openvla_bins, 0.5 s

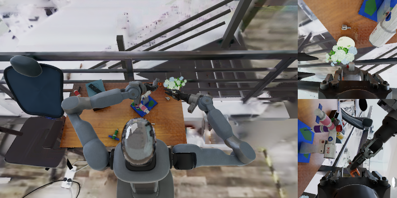R 121 -58 1256, -83 -31 47, -25 -54 -80, 39. L 48 -101 1297, 50 -20 84, -85 -30 43, 42. Camera 1370, 0 -48 -88

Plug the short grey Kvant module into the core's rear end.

129 98 133 188 149 96 94 128 128 128 128 128 128 0
